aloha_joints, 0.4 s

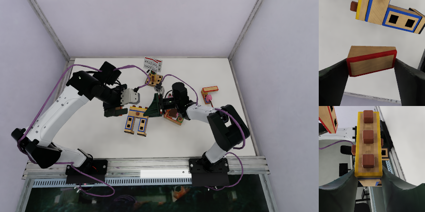R joints 29 94 42 31 -63 60, 219 6 173, -7 98 -16, 22 -14 -97, 31. L joints -37 83 92 -79 12 51, 214 131 244, 14 -38 -92, -99 -4 -14, 63. Camera -154 -36 928, 48 -3 -88, -2 -100 2
[-0.650, 1.441, 1.601, -1.377, 0.214, 0.881, 0.72, 0.509, 1.632, 0.734, 0.538, -1.104, 1.045, 0.36]

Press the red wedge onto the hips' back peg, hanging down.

[-0.945, 1.475, 1.713, -1.412, 0.023, 0.767, 0.25, 0.550, 1.632, 0.749, 0.652, -1.140, 1.120, 0.00]
